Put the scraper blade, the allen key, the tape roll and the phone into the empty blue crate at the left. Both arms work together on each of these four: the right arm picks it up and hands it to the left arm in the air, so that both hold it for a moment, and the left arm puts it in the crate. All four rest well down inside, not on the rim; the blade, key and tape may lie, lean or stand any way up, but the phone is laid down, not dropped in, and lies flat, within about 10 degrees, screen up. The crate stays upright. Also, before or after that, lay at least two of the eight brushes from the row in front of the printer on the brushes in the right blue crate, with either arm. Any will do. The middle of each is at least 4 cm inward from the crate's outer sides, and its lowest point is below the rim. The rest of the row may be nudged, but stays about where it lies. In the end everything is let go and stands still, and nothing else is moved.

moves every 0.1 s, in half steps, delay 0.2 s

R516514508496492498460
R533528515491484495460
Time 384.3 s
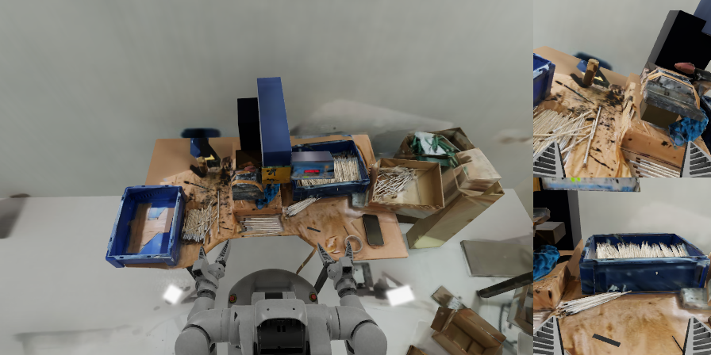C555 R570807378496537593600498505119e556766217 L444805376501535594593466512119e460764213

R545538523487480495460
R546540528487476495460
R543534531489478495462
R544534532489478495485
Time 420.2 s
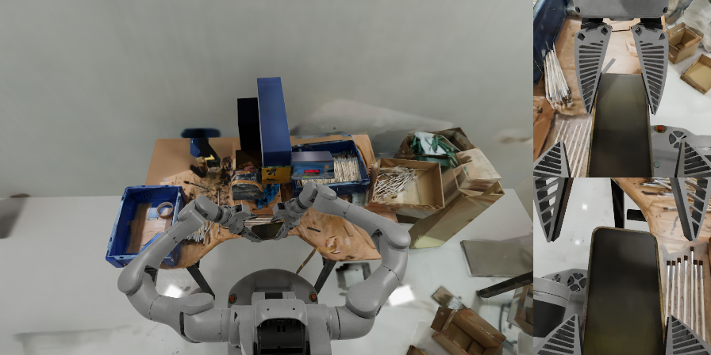C555 R506823399455589491484501599081e605753350 L489812396563577509516499401109e386744321

R499496502 L504498502
hold
hold
L504498502
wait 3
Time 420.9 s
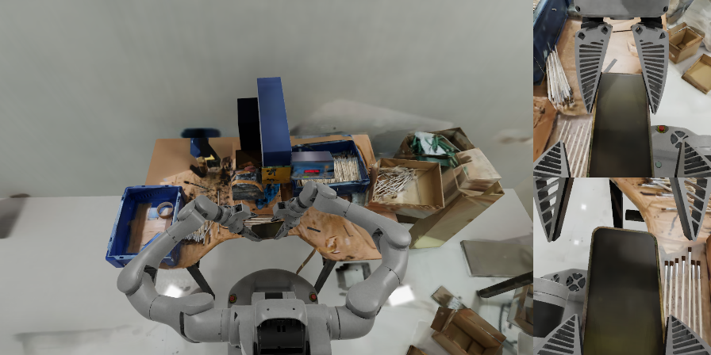C555 R506823399454589492484501599081e605752350 L489812396563577510516500401109e386744321

hold
L518514505
L532526507
L525520508
L517518506
L514522507
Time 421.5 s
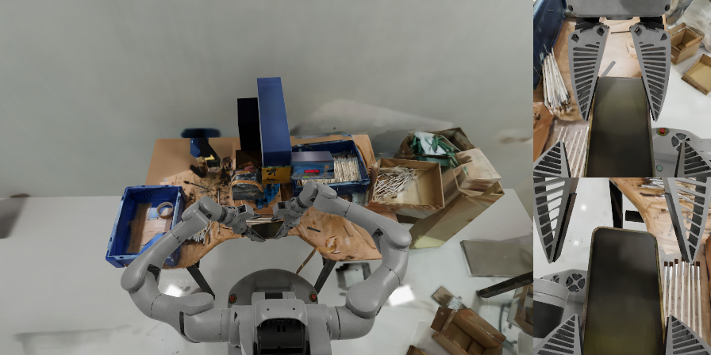C555 R506823399454588492484501599081e605752350 L494815397564577509515500401109e388747324

L512524506
L508518506
L503516504
L499516502
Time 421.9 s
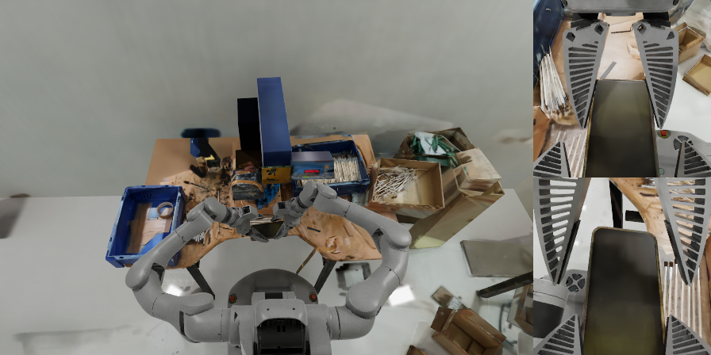C555 R506823399454588492484501599081e605752350 L497818398564577510515500401109e390749326

L497518501
L497518501
L497516501
L497516501
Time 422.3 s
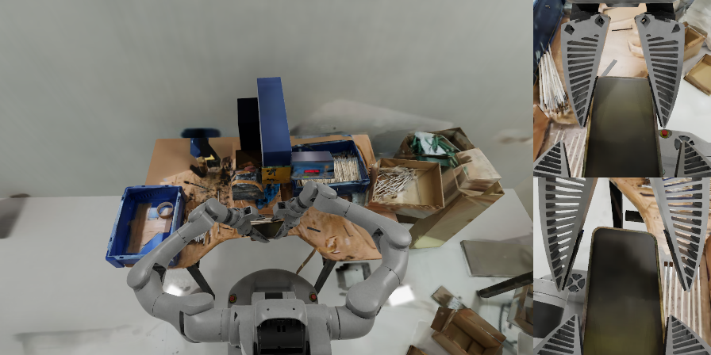C555 R506823399454588492484501599081e605752350 L497821398563577510515500401109e390750326

L498512499
L498508499500500500495
L497504501500500500495
L497504501500500500490
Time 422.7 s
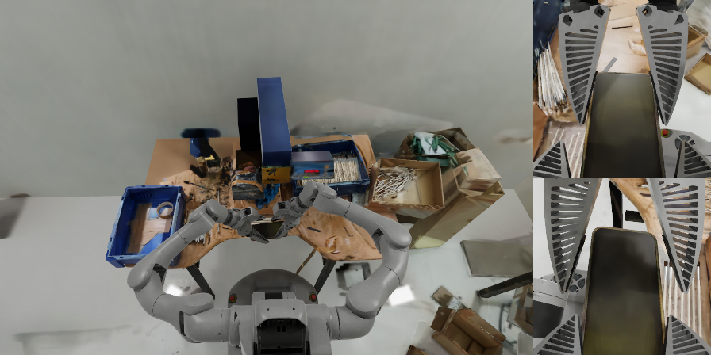C555 R506823399454588492484501599081e605752350 L497822398564577510515500401107e390751326

L496504500500498500490
L496504500500498500490
L496502500499500502490
L496502498497500501490
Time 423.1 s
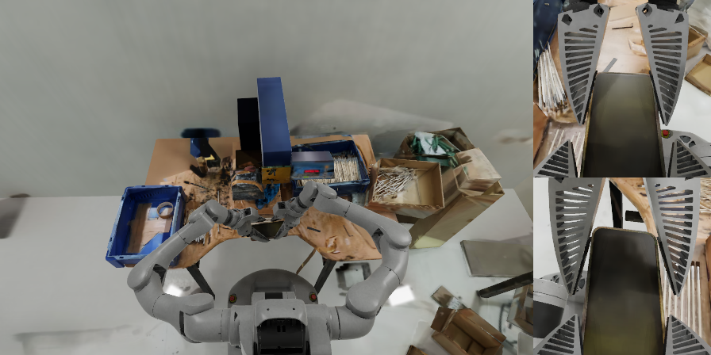C555 R506823399454588492484501599081e605752350 L497822398564576510516500401092e390751326

L497502501500500500490
L497502501500498500490
L497502501500500500490
L496502500500500500495
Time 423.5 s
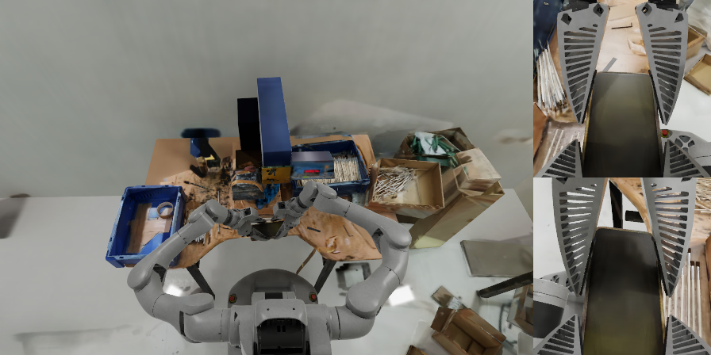C555 R506823399454588492484501599081e605752350 L497822398564576510515500401081e390751326

L496502500500500500495
L496502498499498502495
L498502499499498502505
hold
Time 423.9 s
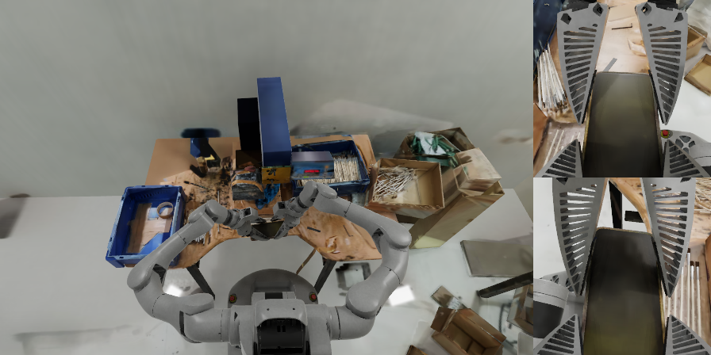C555 R506823399454588492484501599081e605752350 L497822398564576510515500401080e390751325

hold
hold
hold
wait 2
R500502500500500500525
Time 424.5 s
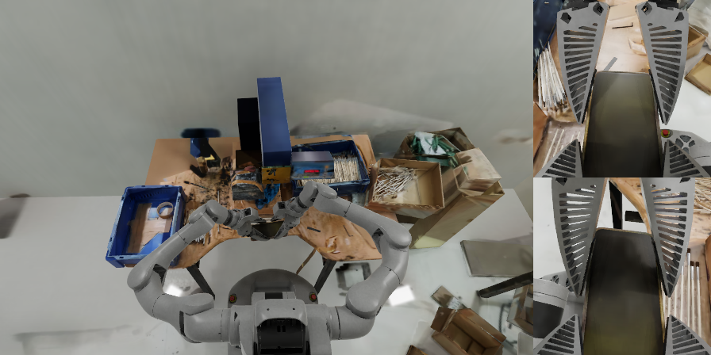C555 R506823399454588492484501599081e605752350 L497823398563577510516500401080e390751326

R500502500500500500525
R500502500500500500516
R502502501
hold
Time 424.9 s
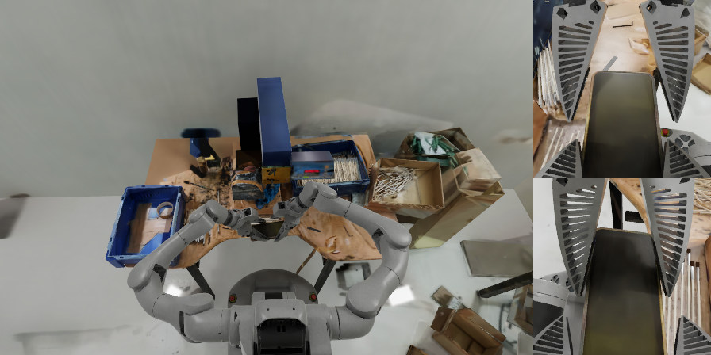C555 R506823399454588492484501599104e605752350 L497823398563577510516500401080e390751326

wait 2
R514482503
R525462504
R543452508504492497495 L472496506500494500500
R555456510506484496495 L446492508500486500500
